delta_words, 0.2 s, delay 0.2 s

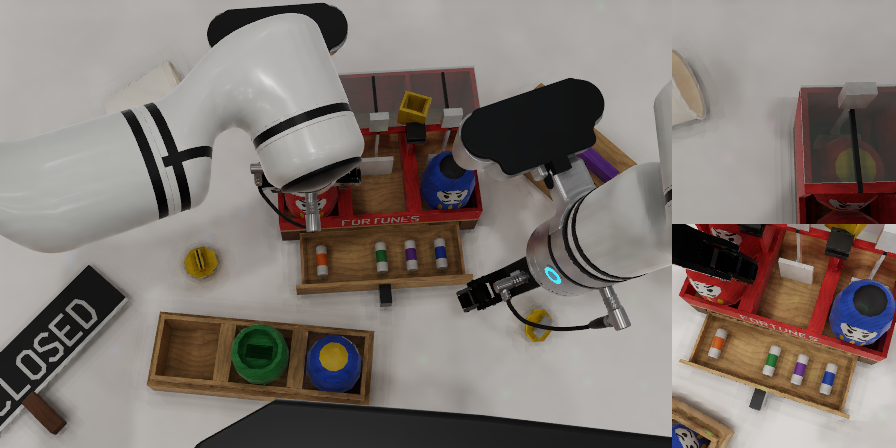R 143 641 188, -12 98 14, 92 6 38, 47. L -26 672 305, -2 95 31, 100 0 6, 59. Camera 764, 0 93 36, 100 0 0

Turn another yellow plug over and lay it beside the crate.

R right 69 down 49 near 13 tipnear 11 ccw 25 tipright 12 close 1 L up 37 near 11 tipaway 0 close 1
